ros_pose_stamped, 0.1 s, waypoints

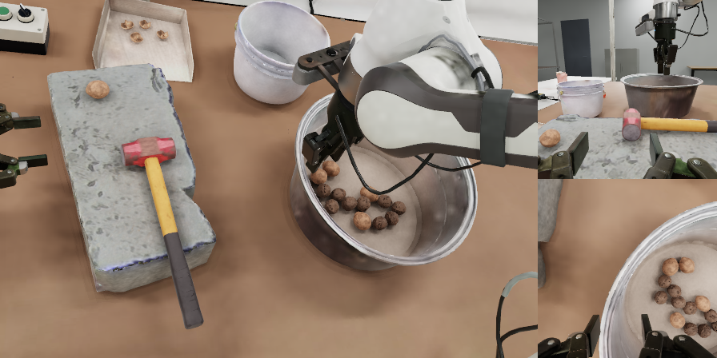R 406 -306 202, -1 -1 -100, 49 -87 0, 47. L 438 138 171, 23 -97 -6, -97 -23 -1, 66. Camera -18 11 847, 49 -28 -83, -12 -96 25
right_pose: {position: {x: 0.4062, y: -0.3056, z: 0.2020}, orientation: {x: 0.968, y: 0.251, z: -0.006, w: 0.002}}
right_gripper: {position: 0.0470}
left_pose: {position: {x: 0.4380, y: 0.1378, z: 0.1710}, orientation: {x: 0.568, y: -0.454, z: 0.538, w: 0.425}}
left_gripper: {position: 0.0659}

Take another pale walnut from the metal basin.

right_pose: {position: {x: 0.3915, y: -0.3494, z: 0.2018}, orientation: {x: 0.967, y: 0.253, z: -0.007, w: -0.001}}
right_gripper: {position: 0.0465}
left_pose: {position: {x: 0.4226, y: 0.1411, z: 0.1956}, orientation: {x: 0.556, y: -0.439, z: 0.555, w: 0.436}}
left_gripper: {position: 0.0656}
